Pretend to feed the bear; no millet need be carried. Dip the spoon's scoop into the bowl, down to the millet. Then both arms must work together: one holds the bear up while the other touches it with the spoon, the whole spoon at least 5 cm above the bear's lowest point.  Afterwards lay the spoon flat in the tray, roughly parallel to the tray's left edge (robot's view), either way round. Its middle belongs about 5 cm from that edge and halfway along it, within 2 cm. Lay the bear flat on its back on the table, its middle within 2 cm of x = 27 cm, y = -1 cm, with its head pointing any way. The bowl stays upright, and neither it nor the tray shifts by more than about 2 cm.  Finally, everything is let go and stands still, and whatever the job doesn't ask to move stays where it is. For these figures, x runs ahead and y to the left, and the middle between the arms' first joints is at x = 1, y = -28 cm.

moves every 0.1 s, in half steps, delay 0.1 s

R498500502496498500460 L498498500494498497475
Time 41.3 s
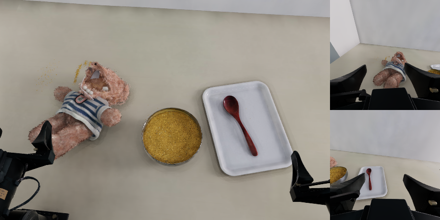C564 R577628289499527596600497502099 L429627304500527596599489504099

R496502504492498499460 L496498502487496493475
R491504509484496497460 L493494507477490486487
R489502511478494496472 L491490509468486481500
R483498517476490496484 L491488513464484477500
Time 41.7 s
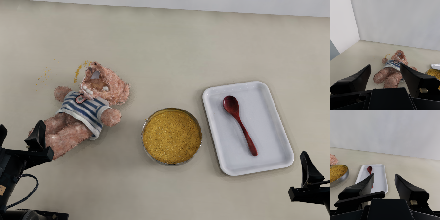C564 R576630290497535594600497504043 L429627304498537593599485508075

R482500520472490496495 L493490517462484475500
R480506524470490497500 L496494520462484473500
R480510526470490497500 L496496522462484473500
R478514526469488495500 L496498526462484473500
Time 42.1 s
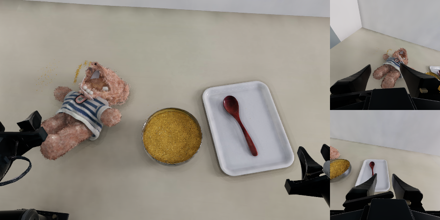C564 R573631293493548588600497509038 L427626307496554584595477519075

R476516528469488495500 L499500530461484471500
R476520530469488495500 L501502534463484471500
R474524530469488495500 L501506536463484471500
R474528530469488495500 L499510538463484471500
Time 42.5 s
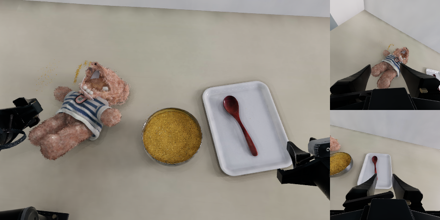C564 R570634297490563577599496516038 L427626312498571570589469534075

R472532530469488495500 L500512542463484469500
R472538530467490495500 L500516544465484469500
R472542530467490495500 L502518546465484469500
R472546530467490495500 L500522546467484467500
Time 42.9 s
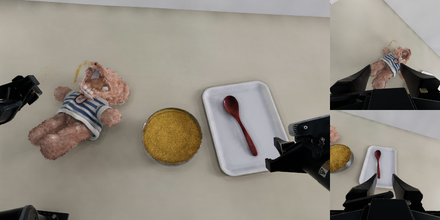C564 R565641302487577562597497523038 L426629320506585552579465550075

R470550529469488493500 L500526548467484467500
R470556527469488493500 L500530548467484467500
R474556522471490494500 L500530546469484468500
R481542516480492496500 L501522534478488476500
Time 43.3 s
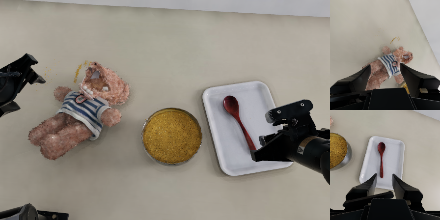C564 R561649306487587548596498529038 L425633328515591538570463562075

R483536511484494495500 L500520528482490477500
R485532509486494495500 L500518524484490479500
R487530509486496497500 L500518524484492481500
R491526509488496497500 L502516520487492483500
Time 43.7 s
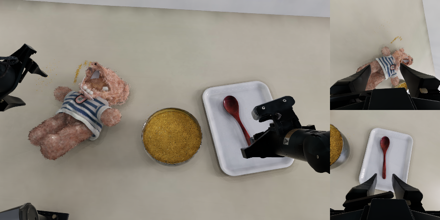C564 R558655307487591539595499532038 L424637333523593529562463569075

R493522507490498497500 L501512516489494487500
R492518505492496497500 L503510514491494487500
R494516504492498499500 L501510514491494487500
R494516504492498499500 L501510514491494487500
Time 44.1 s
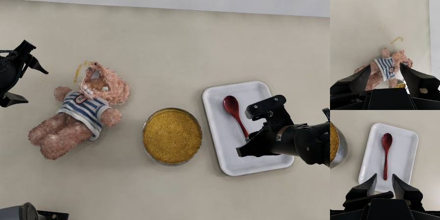C564 R557659308488593534594500534038 L423640336528593525557463574075

R494516504492498499500 L501508512491494489500
R496512502494498499500 L503504508495496490500
R498506500 L504502504498498494500
L504498502
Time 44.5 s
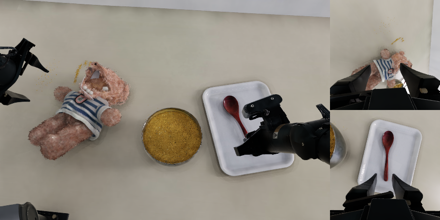C564 R556660309488594531594500534038 L423641337531592523554463576075

L504498502
L504498502
L504498502
L504498502
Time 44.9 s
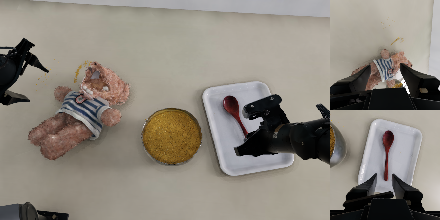C564 R556660309488594531594500534038 L423641337531592523554463576075

L504498502
L504498502
hold
hold
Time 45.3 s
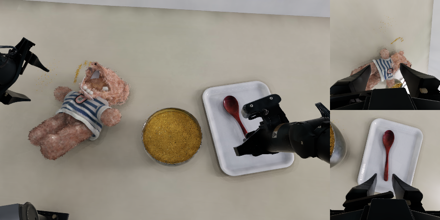C564 R556661309488595530594500535038 L423641338532592522553463576075

hold
hold
R498508504 L504514502
R499514508 L506526505
R499526514502502500500 L513552513500498500500
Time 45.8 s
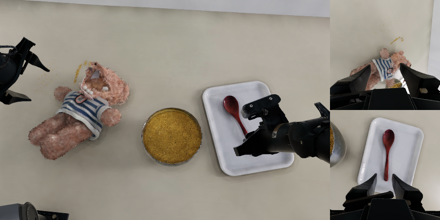C564 R556662308489595529594500535038 L424642338533592522553463576075

R498532522504504500500 L519574516
R498526522504504502500 L517568515500498502500
R498528520 L517566515
R498528520504504502500 L517562515
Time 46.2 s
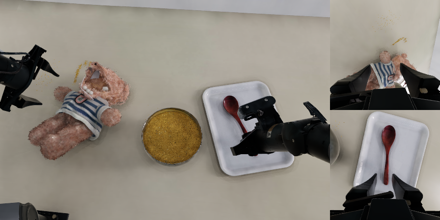C564 R556667310489595529594500534038 L426651340533592521551463578075

R500528522504504502500 L517562513502498502500
R500518520506504499500 L513546507
R499512516 L510538505
R501508514 L510534505
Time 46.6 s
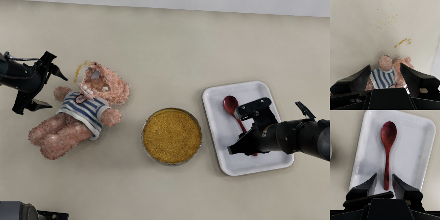C564 R555671312489595529595501532038 L429659342533592522550463578075

R499508512 L510532503
R499508512 L510530501
R499506510 L508526501
R499502510 L506520499
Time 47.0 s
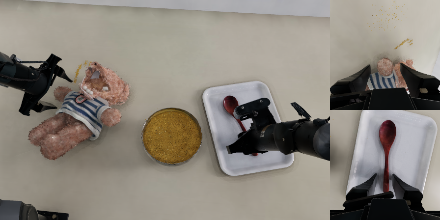C564 R555673313490595529595500532038 L430664344533592523550463578075

R499502510 L504520498
R499502508 L506520498
R499502508 L506522498
R501502506 L506518498
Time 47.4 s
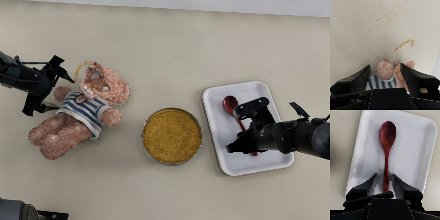C564 R555673314490595530595500532038 L431666344533592523549463578075

R500504504 L504514496
R500504502500500500462 L501508494500502502460
R502504502500500500462 L499506494500502502460
R502504500500500500476 L499506494500502502460
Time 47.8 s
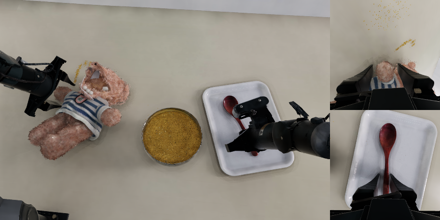C564 R555673315489595531595500532013 L431667345533592523550462578042

R504504498500500500488 L499506494500502502460
R504504498500502500488 L499506494500502502468
R504504498500502500488 L499506494500502502470
R506504498 L499506494500502502470
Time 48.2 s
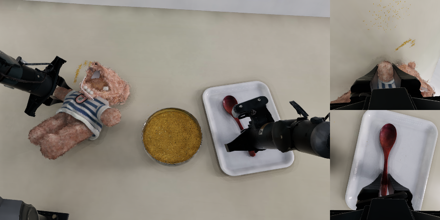C564 R554673314489595531594500533013 L432667345533591523550462578031

R506504498 L499506494500502502470
R506504499 L499506492
R506504499 L499506494
R506504498 L499506494
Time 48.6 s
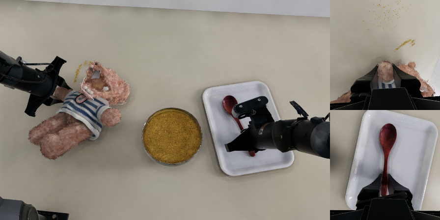C564 R554673314489595531595500533013 L432667345533591523550462578030

R506504499 L499506494
R506504499 L499506494
R506504498 L499506494
R506504498 L499506494
R506504498 L499504494
R506504499 L499504494
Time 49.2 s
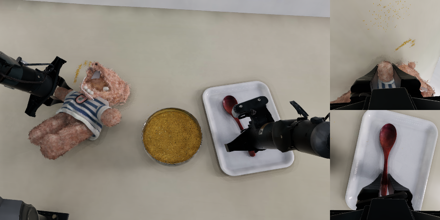C564 R554673314489595531595500533013 L432667345533591523549462578030

R506504498 L499504494
R506504499 L499504494
R506504499 L499504494
R506504498 L499504494
R506504499 L499504494
R506504499 L499504494
R506502499 L500504496
R506504499 L500504496
R506504499 L500504496
R506504498 L500504496
R506504498 L500502496
R506504499 L500504496
R506504499 L500502498
R506504499 L500504498
R506502499 L500502498
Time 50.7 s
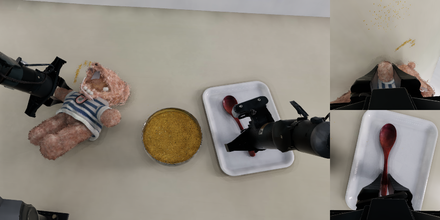C564 R554673315489595531595501532013 L432667345533591524550462578030

R506502499 L500502498
R500488496500500498490 L502498498
R495474492498498498490 L502492498
R487448485496496498490 L504482500
R479424484496492498490 L506472499
R477416486498492498490 L504466504
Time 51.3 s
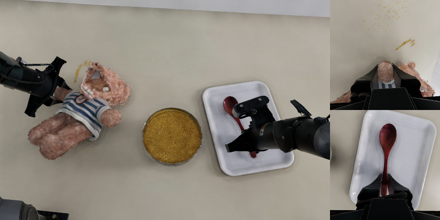C564 R554670313490595528595501533013 L432667344532592524550462578030

R472416480498490496490 L511458507
R468418475496490494490 L517450515504500496490
R468420475496490494490 L520444522505500494490
R457434466494488495490 L525442530509502491490
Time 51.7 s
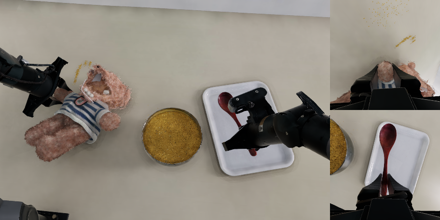C564 R548656309490596524592500538013 L433664343532592521554464576030

R446446458492486495490 L529442532511502489490
R444456455491486493490 L531446532511504487490
R440464451491486493490 L535448535513506485490
R438468451491486493490 L539450539517508483490
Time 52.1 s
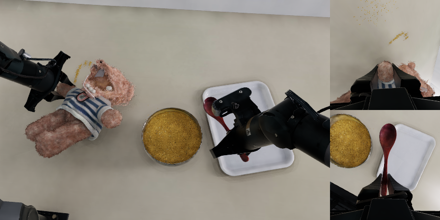C564 R539650303490598518589500545013 L436661344535591522556461573030

R435472449492484495490 L544452540519508482490
R455480466496490494490 L533458533515504485490
R455486464493490493490 L537458535515506483490
R451488462489488491490 L541456537515508483490
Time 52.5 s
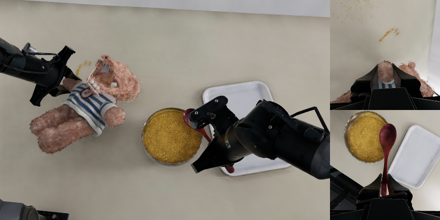C564 R529647295491599513585501552013 L440658347541588525559453566030

R449488462489488491490 L543456538514510481490
R454500474487490491490 L550454540516512479490
R462512483485494489490 L550454540516512479490
R473514490487496491490 L545456536514510481490
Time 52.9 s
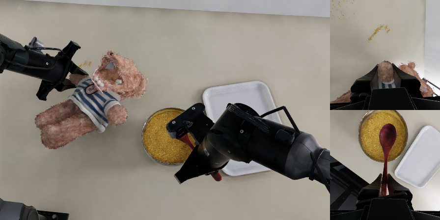C564 R520647291496600505581500558013 L447655351550582527561445557030

R482516498487498491490 L539458533513508483490
R488516503489500493490 L533460529511504483490
R492516505489500493490 L528462526509504485490
R497512506491500493490 L526462526509502485490
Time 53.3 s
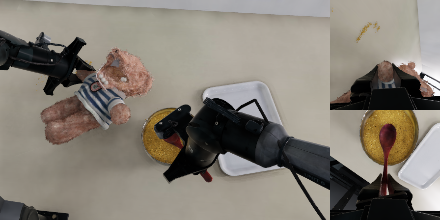C564 R517651291500600499581500559013 L450654353555579528561440551030

R499510506494500495490 L524462524507502487490
R499508506494500495490 L524462524507502487490
R499508508494500495490 L524462524507502487490
R499506506494500497490 L522464522507500487490
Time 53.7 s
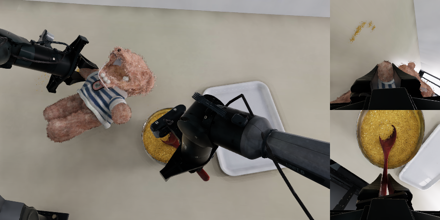C564 R516653292503600496581500559013 L452653354557578528562438548030

R502504504 L518464521505498488490
R504502500 L514466519505498488490
R506502498 L514468519503496490490
R506502498 L512468519503496490490
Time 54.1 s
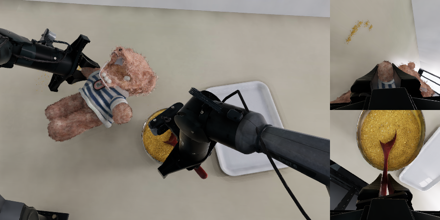C564 R515653293503600494581501559013 L453653354558576528561436546030

R506500498 L512466519503496490490
R506500498 L510466519503496490490
R506502498 L510466519503496490490
R506502498 L511466517503496490490
R506502498 L509468517503496490490
R506502498 L509468517503496490490
R506500498 L509468517503496490490
R506500498 L509468517501496490490
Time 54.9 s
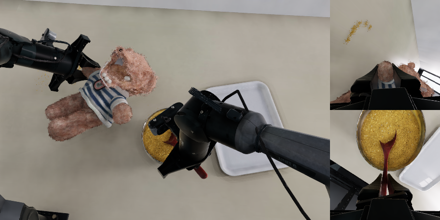C564 R515653293503600494581501559013 L453653355559576528562436546030

R506502498 L509468517501496490490
R502490502502498500490 L509468517501494490490
R501480506506498503490 L509468517503494492490
R494452519515494511490 L507468517503496492490
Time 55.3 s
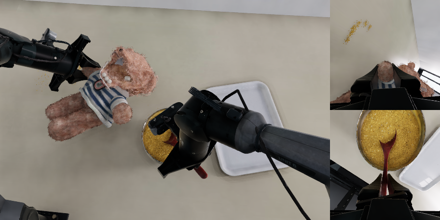C564 R515653293503600494581501559013 L454653355559576528561436546030

R485426531524490518490 L507468517503496492490
R478400544532486525490 L509468517503494492490
R474388552537484529490 L509468517503494492490
R474384554539484529490 L507468517503494492490
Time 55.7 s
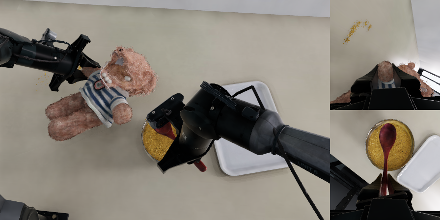C564 R513644296495600503578502563013 L454653355559576528561436546030

R473384557539484529490 L507468517503494492490
R461394565536486527490 L507468517501494492490
R450402572532488525490 L507468517503494492490
R442422575526492520490 L509468517503494492490
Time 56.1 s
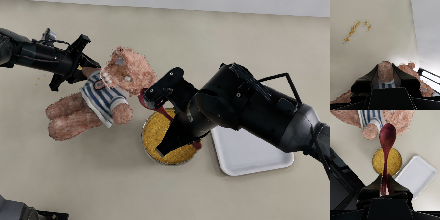C564 R507627306479596519571502570013 L454653355559576528561436546030

R442444573519496514490 L507468517503496492490
R447464563513498511490 L507468517503494492490
R464476545509500507490 L507468517503494492490
R469480535506500503490 L507468517503494492490
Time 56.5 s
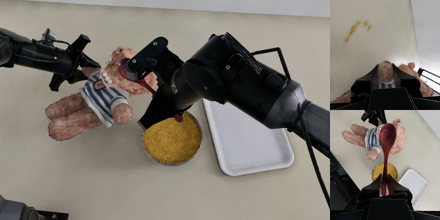C564 R498622316473593526570501571013 L454653355559576528561436546030

R472482530 L507468517501494492490
R474484528 L507468517501494492490
R480486524 L507470515503496492490
R487486517 L509472511503498492490
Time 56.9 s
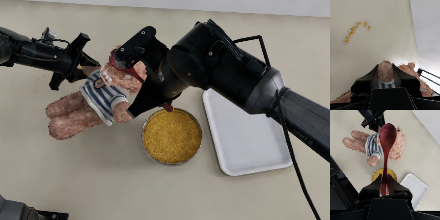C564 R494621320472593526570501571013 L454652355559576528561435546030

R491492513502500502490 L509474511503498492490
R495496510500500500490 L507474511501498494490
R497500508500500498490 L507474509501498494490
R497500506 L507476509501498494490
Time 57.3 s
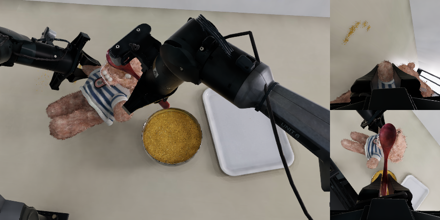C564 R493622322474593525570501571013 L454652356559575529560435547030

R498498504500500498490 L507476509501498494490
R498498504 L507476509501498494490
R498494502 L507476509501498494490
R498490502 L507476509501498494490
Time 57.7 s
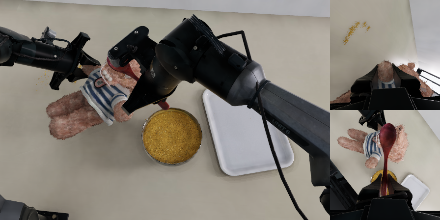C564 R493625322476594523570500571013 L454652356559575529560435546030

R498486504 L507476509501498494490
R498486502 L505480508
R498486502 L502484506
R498486502 L500490504
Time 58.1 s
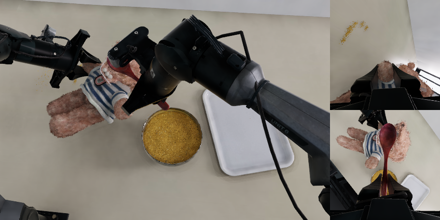C564 R493625322476594523570500571013 L455650356561574529559434546030

R500486502 L500494504
R498486502 L500494504
R498486502 L500494504
R498488502 L500494504
R498486502 L500494504
R500488502 L500494504
R500488502 L500496502
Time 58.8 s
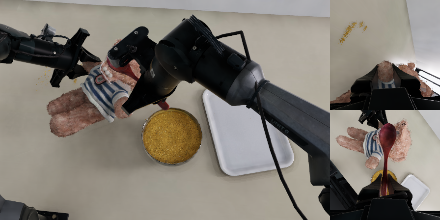C564 R493625322476594523570500571013 L455649357561574529558433547030

R498488502
R498488502
R500488502
R498494504
R499500506
R497514512
R497524516
R497524514
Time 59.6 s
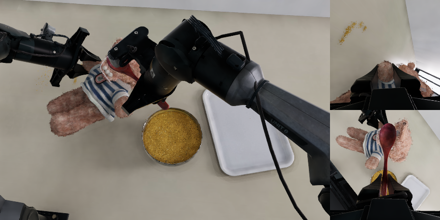C564 R492626323475594524570500571013 L455649357561574530558433547030

R497522514
R497516512
R497514512
R497516510
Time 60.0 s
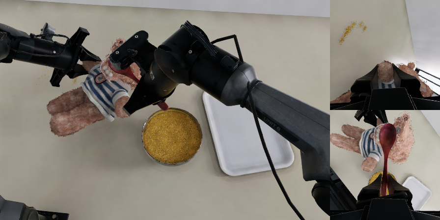C564 R492630324476594524570500572013 L455649357561574530558433547030

R499514510
R501516510
R503522510
R505522510
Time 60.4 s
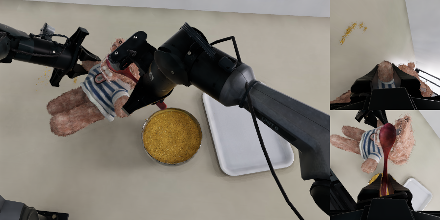C564 R491631325474593525569500572013 L454649357561574530558433547030

R507520507
R508518505
R508516505
R508516503
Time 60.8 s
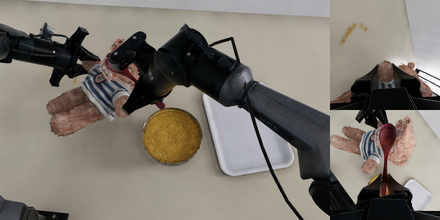C564 R491631326473593525569500573013 L454649357560574530558433547030

R508516503
R508516503
R508516503
R508516503
R508514503
R508512503
R508510501
R508510501
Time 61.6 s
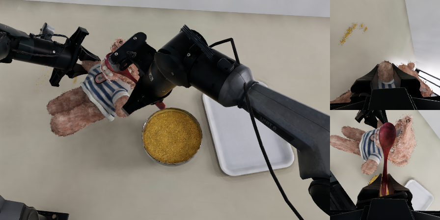C564 R491632326473593525569500573013 L454649357560574530558433547030

R508508501
R506508501
R506508501
R506506501
R506506501
R506506501
R506506501
R506506501
R506506499
R506506499
R506504499
R506504499
R506504499
R504504500
R504504500
R504504500
R504502500
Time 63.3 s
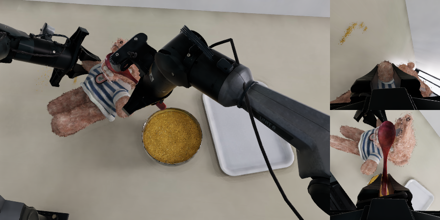C564 R491633326473593525569500572013 L454649357561574530558433547030

R504502500
R504502500
R504502500
R504502500
R504502500
hold
R511496493
R521492484
R539484467 L494502499
R558476451498502498490 L488504497498496502490
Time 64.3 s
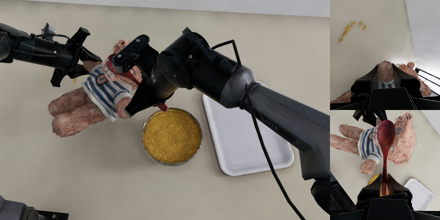C564 R493633325474593525569500572013 L455649356561573529558433547030

R547476462 L486504499
R547476466502506504490 L477510494497492506490
R551476464504508506490 L467516489495490508490
R545472466507508507490 L463520487493488511490
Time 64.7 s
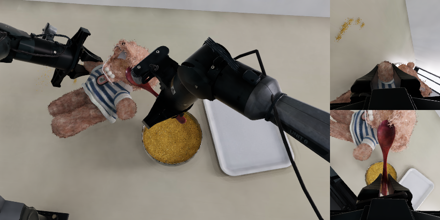C564 R505635316479596521573501568013 L456648355562573528558433547030

R544486480507512509490 L454526480491486513490
R545500490507518511490 L448530474489484515490
R544508496507518511490 L446532474487484515490
R542516500507522511490 L442534475487484517490
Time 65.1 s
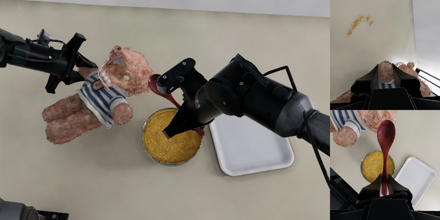C564 R514638313481596521580503561013 L452649351560576526558437551030

R541520505507524511490 L438534475487482517490
R541524509505526512490 L438534473488482519490
R543528510505526510490 L436534473488482519490
R543530510505526510490 L436534473490482519490
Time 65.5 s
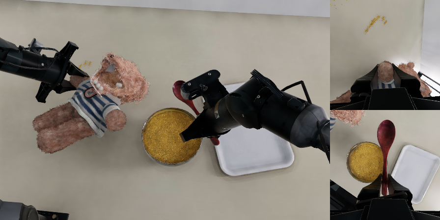C564 R525647312484596521588505547013 L446652345555581522558444559030

R543530510507526509490 L438534473490482519490
R541530511507528511490 L442536477492482519490
R541532513507528511490 L446538480491484517490
R537532515507526509490 L448538484493486517490
